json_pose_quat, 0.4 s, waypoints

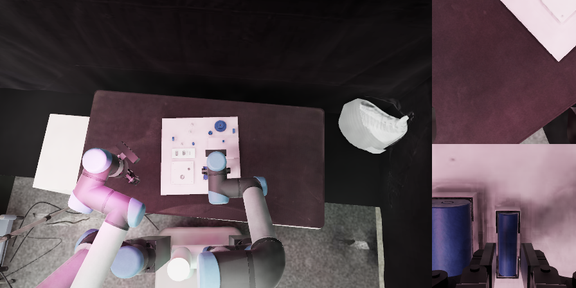R 368 -100 49, -1 0 -100, 2 -100 0, 18. L 341 243 291, 5 -5 -100, -69 -73 0, 85. Camera 140 -86 1445, 26 -1 -97, -1 -100 1
{"right": {"position": [0.368, -0.100, 0.049], "rotation": [0.001, 1.000, 0.010, -0.004], "gripper": 0.018}, "left": {"position": [0.341, 0.243, 0.291], "rotation": [0.015, 0.929, -0.369, 0.035], "gripper": 0.085}}

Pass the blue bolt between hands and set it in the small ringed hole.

{"right": {"position": [0.401, -0.120, 0.090], "rotation": [-0.064, 0.982, 0.163, 0.064]}, "left": {"position": [0.403, 0.140, 0.201], "rotation": [0.154, 0.814, -0.534, 0.168]}}
